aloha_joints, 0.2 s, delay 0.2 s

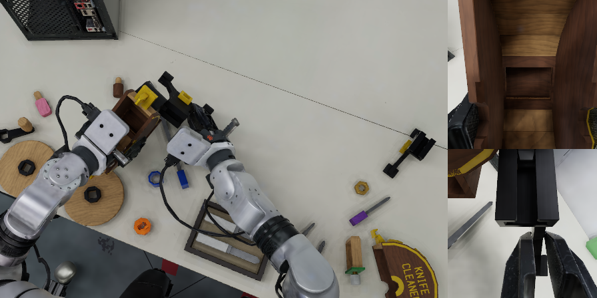R joints -75 -12 77 33 33 6 -10, 398 136 106, 66 71 -24, 66 -39 64, 8. L joints -12 57 17 -33 -45 67 -8, 323 230 121, 81 -17 -56, -33 -92 -21, 62. Camera 105 -38 942, 28 11 -95, 37 -93 0
[-0.201, 0.993, 0.295, -0.583, -0.793, 1.176, -0.148, 0.76, -1.310, -0.216, 1.338, 0.570, 0.583, 0.112, -0.180, 0.10]

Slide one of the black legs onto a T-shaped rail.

[-0.200, 0.990, 0.284, -0.589, -0.810, 1.170, -0.168, 0.27, -1.345, -0.139, 1.325, 0.687, 0.573, 0.062, -0.138, 0.00]
